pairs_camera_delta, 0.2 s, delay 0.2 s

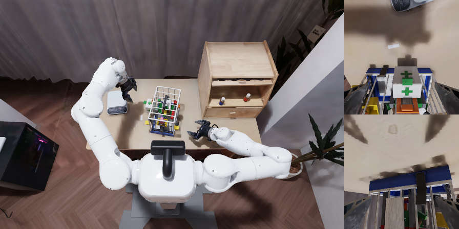R 134 80 1299, -63 -20 75, -65 67 -37, 85. L -238 -122 1241, 26 50 83, 17 -87 47, 85. Camera 1274, 1 -48 -88

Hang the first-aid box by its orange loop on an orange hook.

done
